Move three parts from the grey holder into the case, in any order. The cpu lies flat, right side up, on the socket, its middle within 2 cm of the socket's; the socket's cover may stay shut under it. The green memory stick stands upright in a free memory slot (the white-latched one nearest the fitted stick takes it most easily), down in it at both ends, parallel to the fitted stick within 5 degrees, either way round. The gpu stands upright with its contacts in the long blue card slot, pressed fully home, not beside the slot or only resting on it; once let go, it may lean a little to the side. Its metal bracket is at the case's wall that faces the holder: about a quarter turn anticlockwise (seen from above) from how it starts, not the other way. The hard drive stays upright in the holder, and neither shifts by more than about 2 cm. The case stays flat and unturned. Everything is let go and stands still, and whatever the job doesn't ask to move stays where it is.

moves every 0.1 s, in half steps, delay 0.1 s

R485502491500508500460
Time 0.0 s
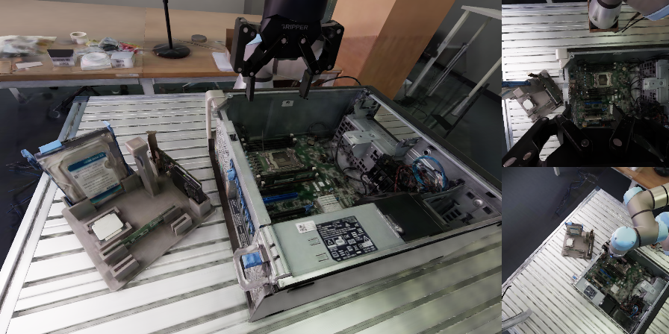C546 R516545331503600505597496524087

R472502482500516500460
R437504462498532501460
R411506443498546504490
R375508421498564504460
R347512403498580504467
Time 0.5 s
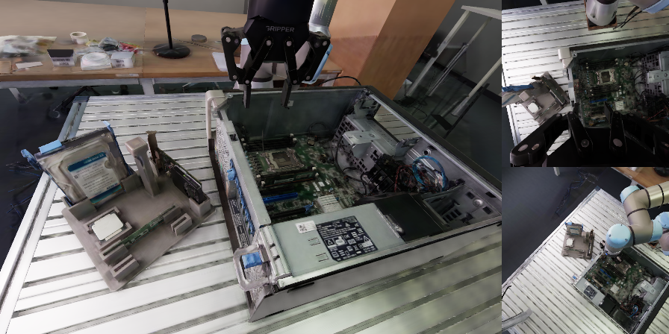C546 R510546328503600504599496512052

R325514392496590505477
R312516386496598505477
R312532386497604507489
R316548388497608507500
R337580403498592504500
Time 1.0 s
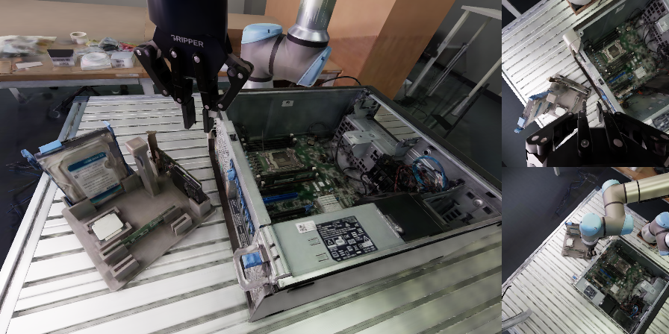C546 R485548312502600502594499466024

R359608415498574504500
R395632437499550503500
R423646455499530503500
R451640472498516501500
R472630487500508500500
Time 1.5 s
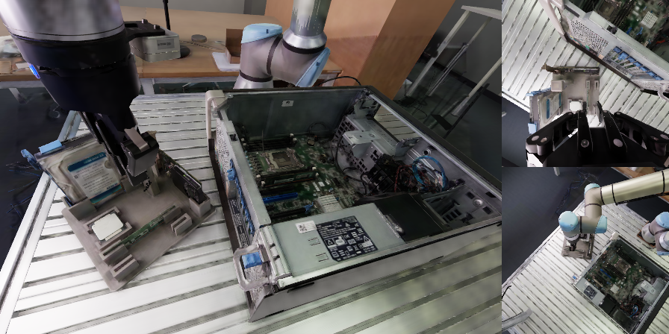C546 R465564300500600500576500435024

R487602494
R493580497
R497552499
R500532500
R500516500
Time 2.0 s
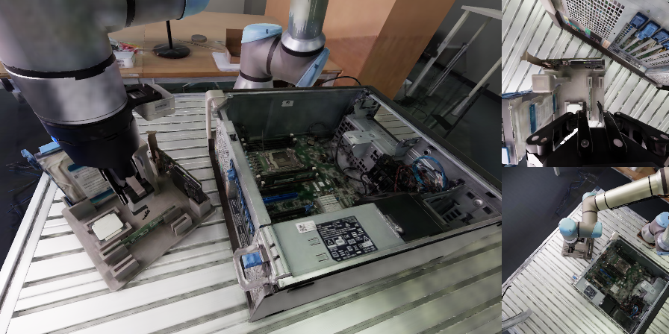C546 R462578298500600500575500434024

R500508500
R500504500
hold
hold
hold
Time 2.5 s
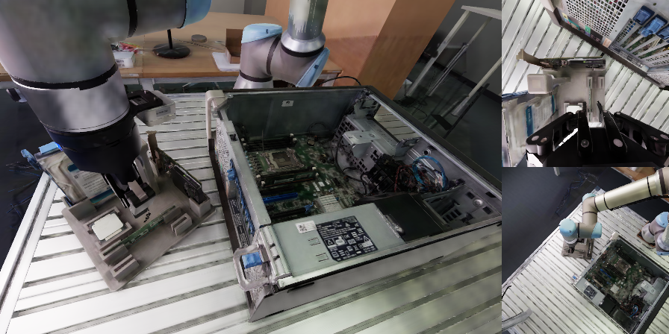C546 R462580298500600500575500434024

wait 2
R499518498
R499538498
R498564497
R498586497500502500500
R498586497
R499580498
R500566500
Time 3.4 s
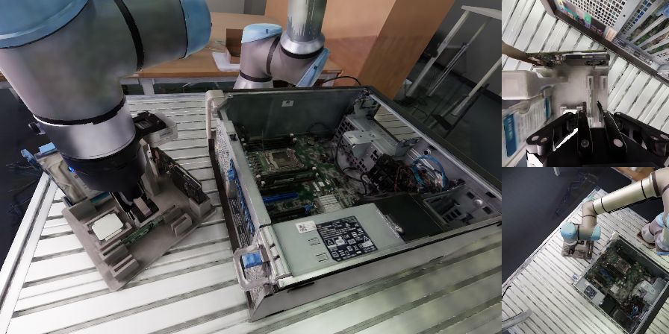C546 R462590298500600500574500433024

R500554500
R500536500500500500475
R500522500500500500475
R500512500500500500475
R500506500
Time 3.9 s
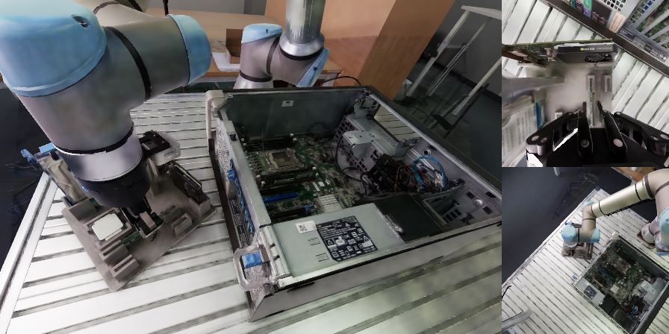C546 R462597298500600500574500433017

R500504500500500500489
hold
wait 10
R501490502
R501480502
R501458502
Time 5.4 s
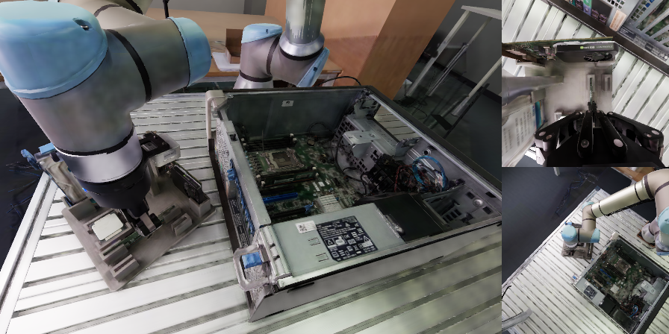C546 R462597298500600500574500433002

R501438502
R499420498
R499408498
R499416498
R500428500
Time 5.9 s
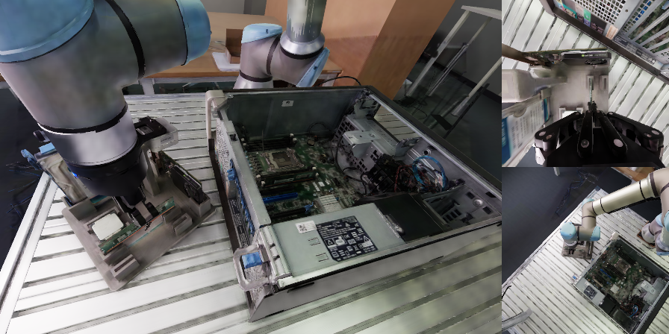C546 R462589298501600501574500433002

R500448500
R500466500
R499478498
R499486498
R499490498
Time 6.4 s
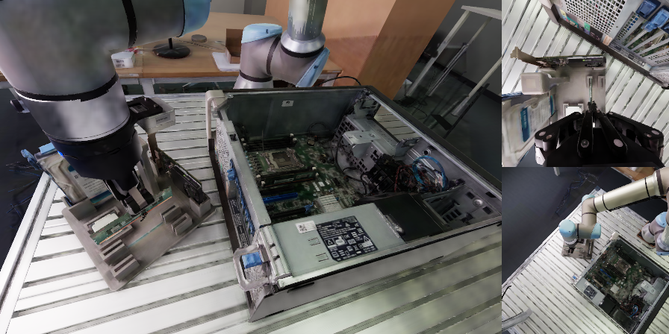C546 R462582298501600501574500433002

R499494498
hold
hold
hold
hold
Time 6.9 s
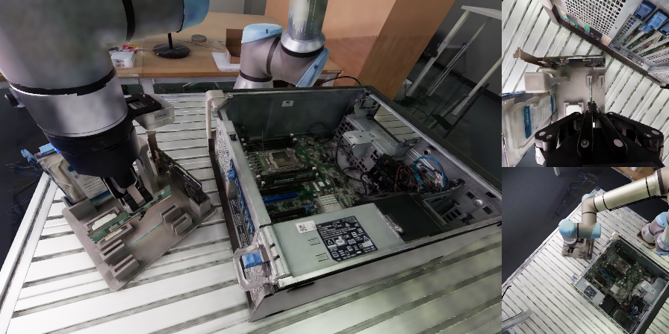C546 R462581298500600500574500433002

hold
R501484502
R501466502
R501428502
R500396500
R504354502
R507324503
R537316521500506500498
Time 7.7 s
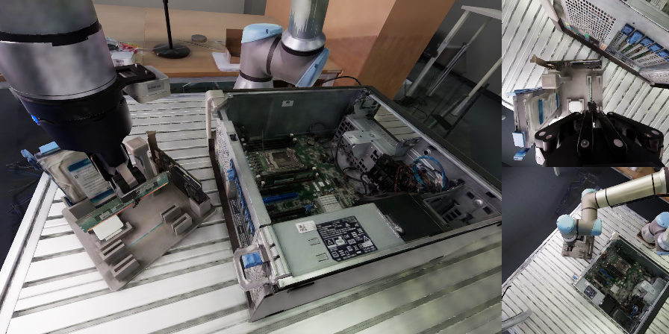C546 R462569298500600500574500433002

R570318538500514500498
R615360564502524499498
R649402583501534497498
R673442598502540496498
R687472605502542496498
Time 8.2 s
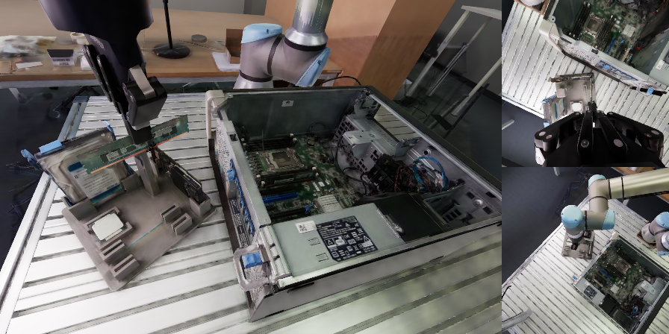C546 R474546304501600500568500426002

R695488610502544496498
R699496612502544496498
R700500614502544496498
R700502614502544496498
R696522612502546496498
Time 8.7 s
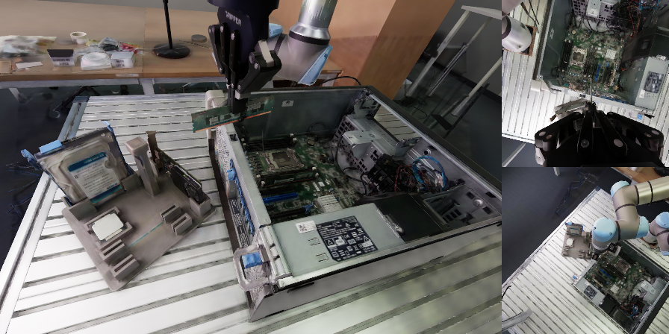C546 R503543320503600501549499413002

R689542609504548495498
R656592590503538498498
R622634571503526498498
R581666548502514499498
R548684531502508499498
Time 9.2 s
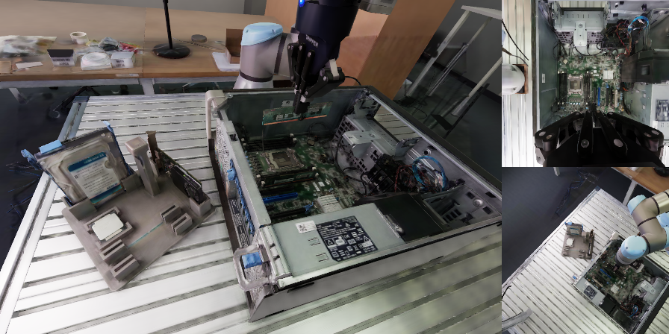C546 R529552334505600501530500405002

R526676519
R514664510
R507638507
R503618505
R503592505
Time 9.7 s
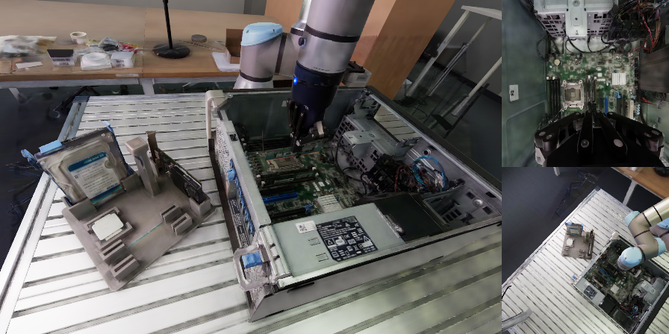C546 R533577337505600501528500404002

R502574503
R502550503
R502532503
R501518502
R501510502
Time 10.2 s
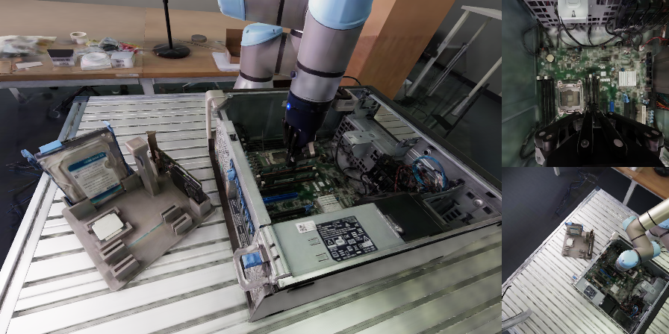C546 R533587337505600501527500404002

R501504502
hold
hold
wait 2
R500500500
R499502498
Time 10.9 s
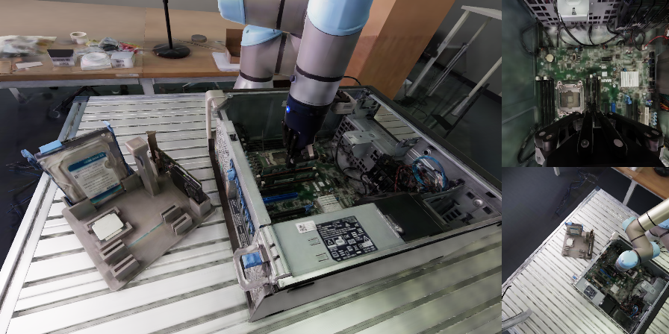C546 R533588337505600502527501404002

R501504497
R501504497
R501506497
R499506498
R499508498
R500508500
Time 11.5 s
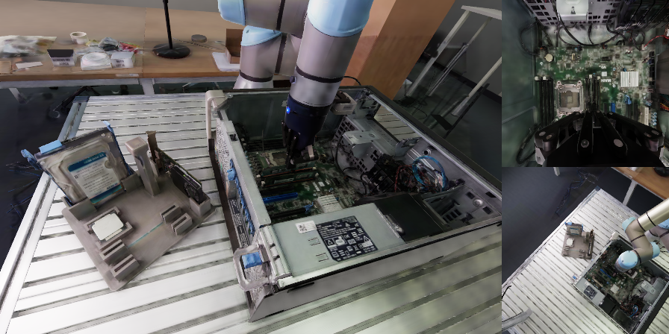C546 R533588337505600502527500404002

R500508500
R497506499
R494506499
R494504499
R496506498499498503498
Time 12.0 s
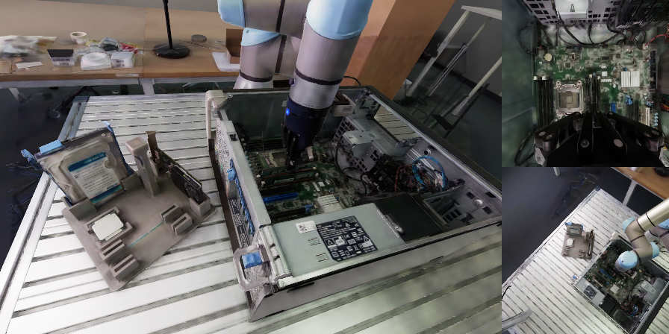C546 R533589337505600502527500404002

R497506499499498506498
R497506499499498506498
R500504500
hold
hold
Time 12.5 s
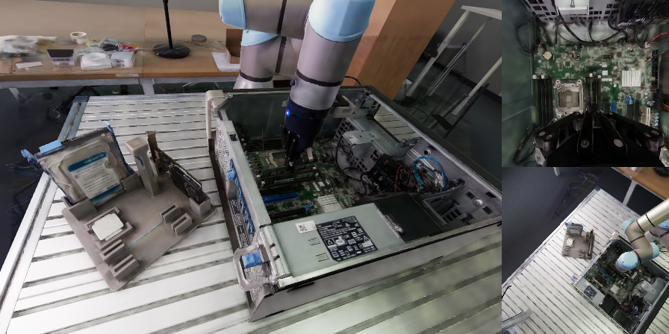C546 R533590337503600501528500404002

hold
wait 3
R500502500498500501498
R500502500498500504498
R503504501
R503506501
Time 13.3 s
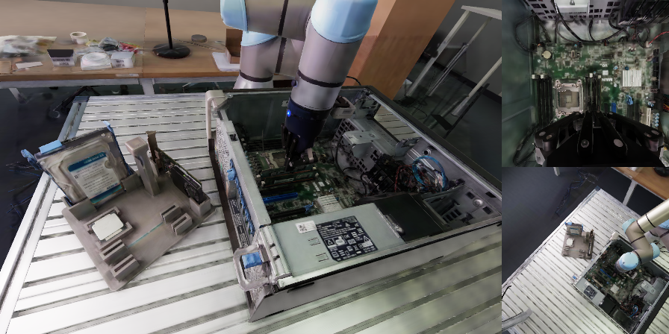C546 R533590337502600501528500404002

R503506501
R500506500499500503498
R500506500
R500504500
hold
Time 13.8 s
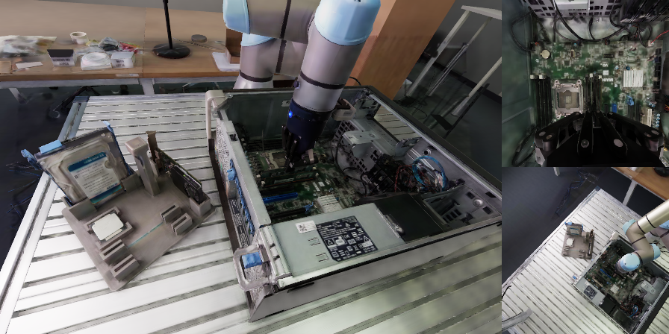C546 R533591337500600500528500404002

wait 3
R500502500
R500504500
R500504500
R500506500
R500504500
hold
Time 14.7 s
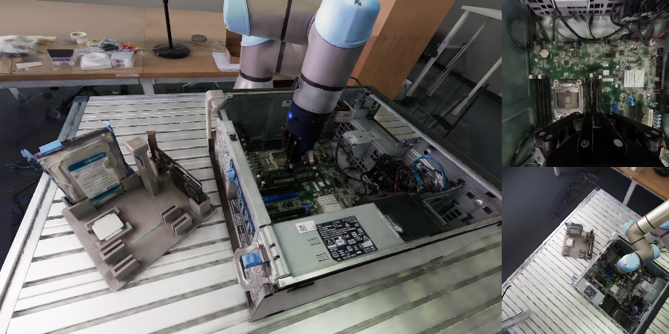C546 R533592337500600500528500404002

hold
hold
R500502500500500500514
hold
hold
hold
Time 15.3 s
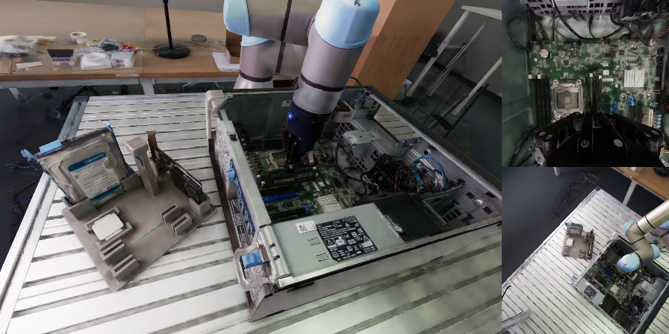C546 R533592337500600500528500404007

R502498499500500500493
R502498496498500501490
R501498497498500501490
R501498497498500501490
hold
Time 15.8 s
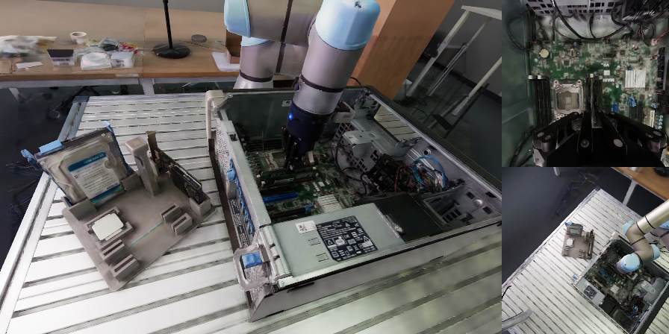C546 R533592337500600500528500404006

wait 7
R500488500
R500478500
R500464500
R501456497
R501458497
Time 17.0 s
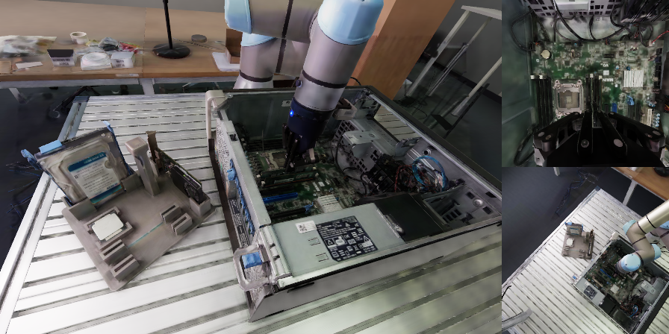C546 R533590337499600500528500404005

R501462497
R502472499
R500482500
R500490500
R500494500
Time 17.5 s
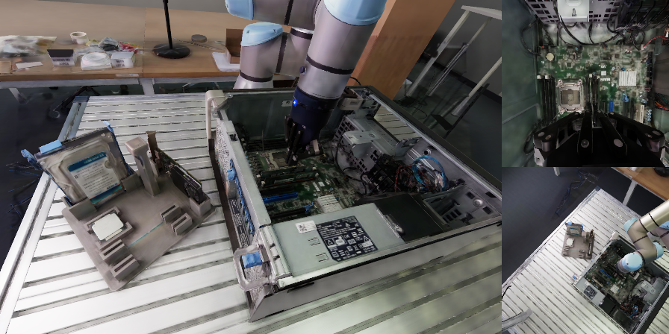C546 R533585337499600500528500404005

hold
hold
hold
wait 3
R500484500501500497540
R500468500501500497540
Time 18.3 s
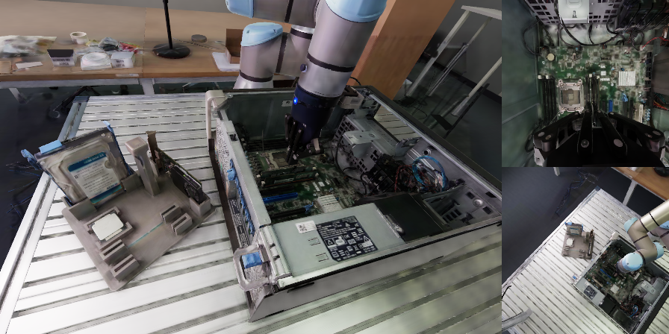C546 R533584337499600500528500404005

R500432500500500500540
R500400500500500500540
R497360499500500500540
R493328497500500500525
R464318485500508500514
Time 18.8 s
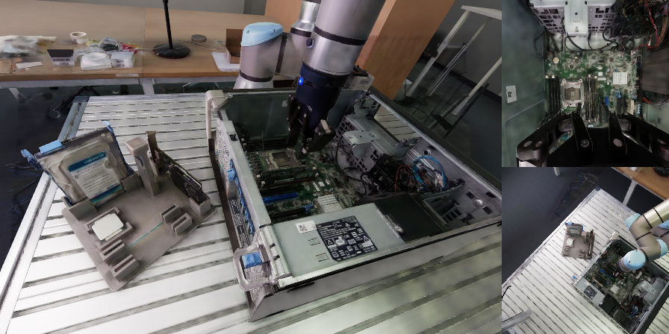C546 R533573337500600500528500404045

R436316475500518500514
R391356456500536500500
R355394441500552500500
R326438429500562500500
R310470423500566500500
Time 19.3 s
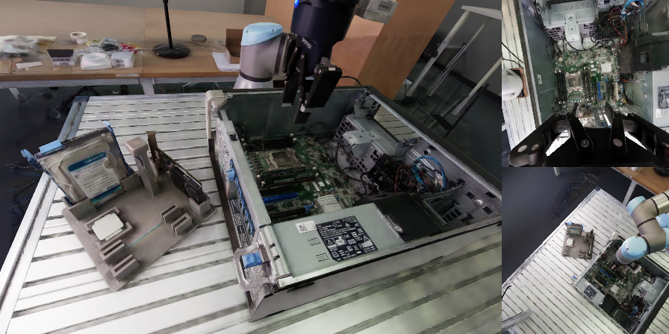C546 R522549332500600500516500401060

R299490418500568500500
R295502415500568500500
R293506415500568500500
R293510415500568500500
R293512415500570500500
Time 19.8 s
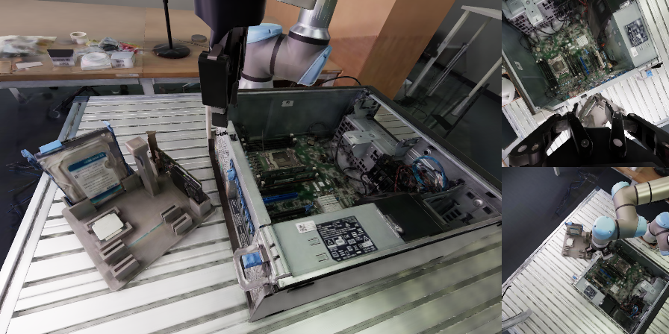C546 R492547319500600500481500402060

R292514413500570500500
R298532416500574500500
R302552418500578500500
R330586429500564500500
R354614440500548500500
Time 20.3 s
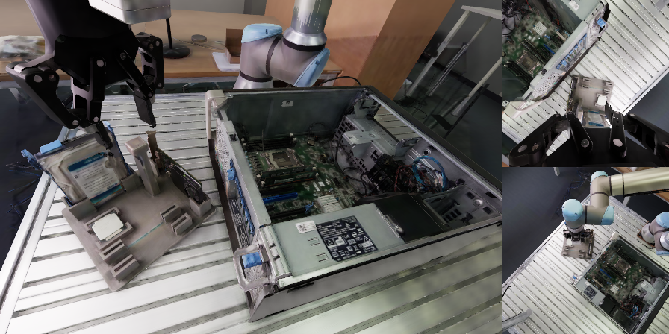C546 R462550306500600500446500416060

R395636456500530500500
R427646471500516500500
R456638483500508500500
R476628492
R489600498
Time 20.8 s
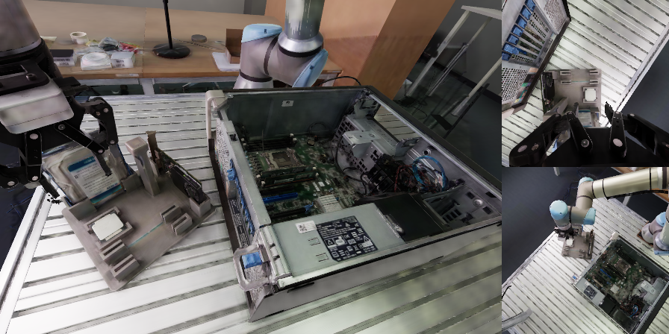C546 R446569299500600500433500426060

R494578499
R498552501
R500532500
R501518502
R501510502
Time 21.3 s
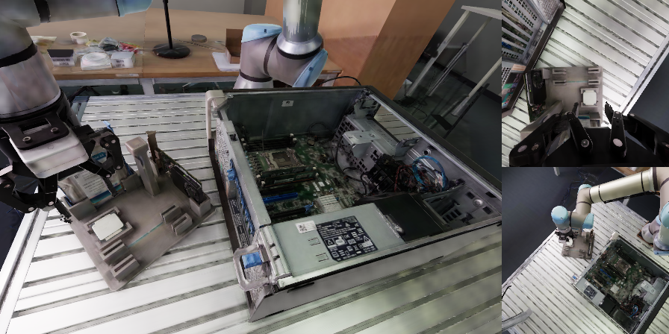C546 R445579299500600500433500426060

R501508502
R501506502
R500504500
hold
hold
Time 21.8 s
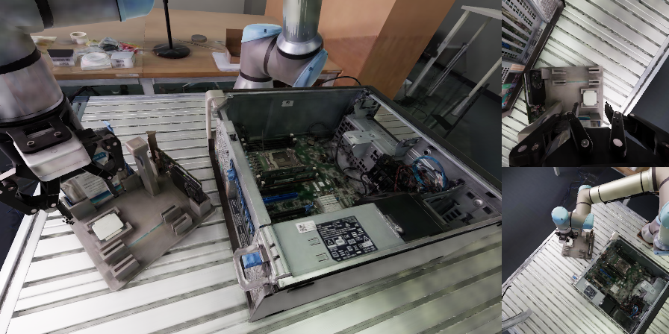C546 R445580299500600500433500426060

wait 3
R500514500
R500528500
R500556500
R503580501
R503590501
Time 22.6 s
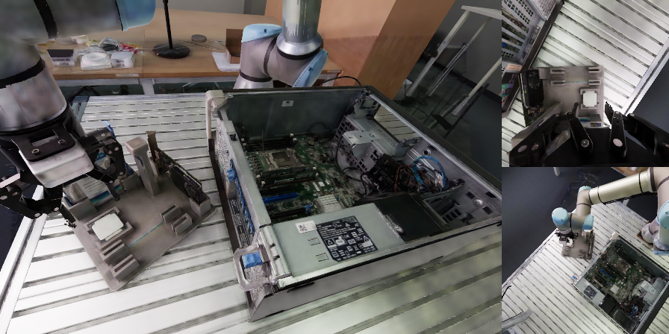C546 R445583299500600500433500426060

R501592502
R501580502
R501566502
R501552502
R501544502
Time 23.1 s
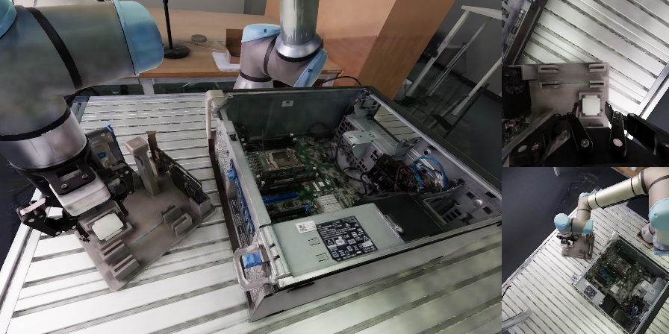C546 R445596299500600500433500426060

R501530502500500500460
R501520502500500500460
R501512502500500500460
R501506502
R501502502500500500460
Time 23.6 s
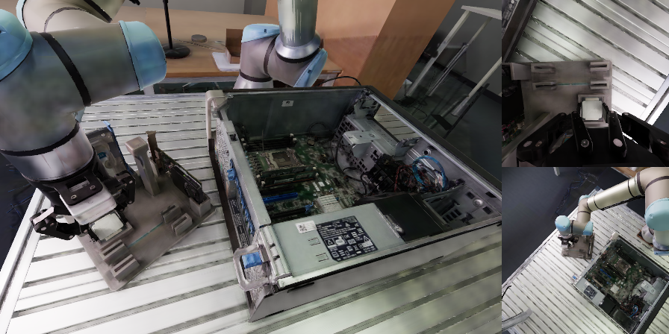C546 R445600299500600500433500426045

R501502502502500499460
R501502502502500499460
R501502502502500499460
hold
hold
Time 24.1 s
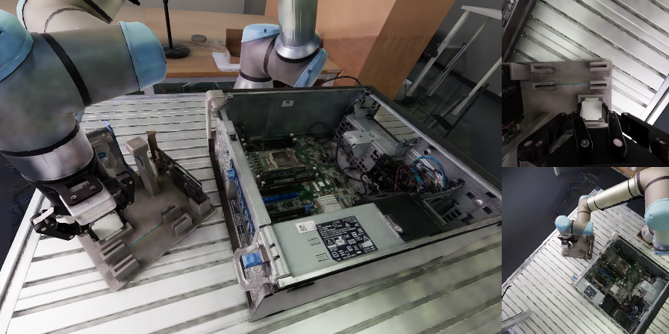C546 R445600299500600500433500426044

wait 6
R501490502
R501478502
R501456502
R501434502
R499412498
R499400498
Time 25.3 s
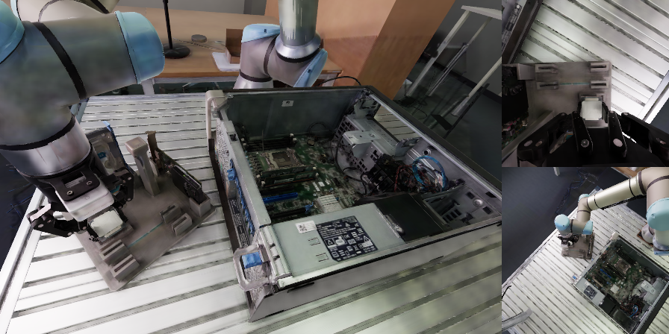C546 R446597299500600501433501426044

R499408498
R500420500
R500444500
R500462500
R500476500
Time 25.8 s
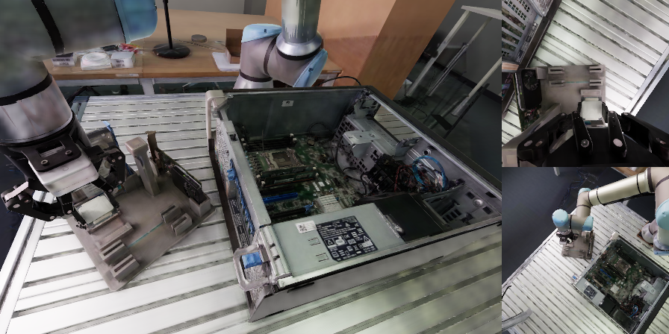C546 R445585299500600501433501426042

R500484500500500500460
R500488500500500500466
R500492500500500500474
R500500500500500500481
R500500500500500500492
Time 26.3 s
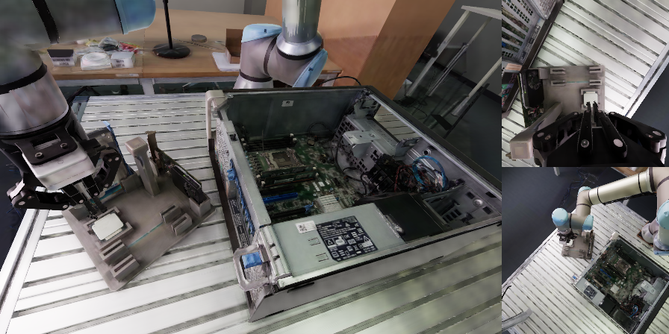C546 R446583299500600501433501426004

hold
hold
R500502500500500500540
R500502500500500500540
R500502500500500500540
